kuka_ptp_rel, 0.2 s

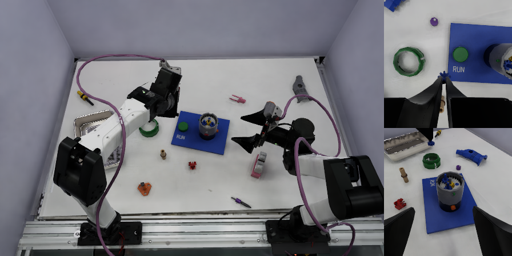R joints 6 83 22 62 -58 -1, 307 -127 158, 43 90 -1, 90 -43 0, 85. L joints -32 96 81 -37 -14 -18, 377 112 164, 62 -12 -78, -16 -99 2, 6. Camera -155 47 969, 50 -1 -87, -1 -100 1

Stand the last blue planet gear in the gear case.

R: GRIP(86.1)
L: PTP_REL {A1 -2.78, A2 2.80, A3 3.74, A4 -1.33, A5 -1.16, A6 -1.26}
L: GRIP(0.0)
